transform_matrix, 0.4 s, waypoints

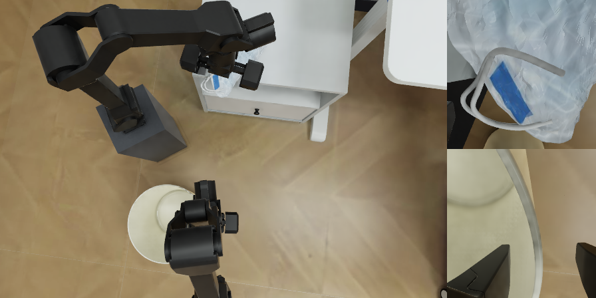R 31 -107 -178, -18 -12 -98, 87 -49 -10, 34. L 262 223 42, -2 0 -100, 71 -70 -1, 86. Camera 155 -6 749, 4 9 -100, 89 -46 -1
right matrix: 0.468 0.865 -0.180 0.031 0.862 -0.492 -0.123 -0.107 -0.195 -0.098 -0.976 -0.178; gripper: 0.034
left matrix: 0.701 0.713 -0.018 0.262 0.713 -0.701 -0.001 0.223 -0.013 -0.013 -1.000 0.042; gripper: 0.086

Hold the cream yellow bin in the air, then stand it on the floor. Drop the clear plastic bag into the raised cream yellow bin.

right matrix: 0.468 0.865 -0.179 0.025 0.864 -0.491 -0.114 -0.110 -0.186 -0.101 -0.977 -0.210; gripper: 0.044
left matrix: 0.697 0.717 -0.020 0.262 0.717 -0.697 0.000 0.222 -0.014 -0.015 -1.000 0.014
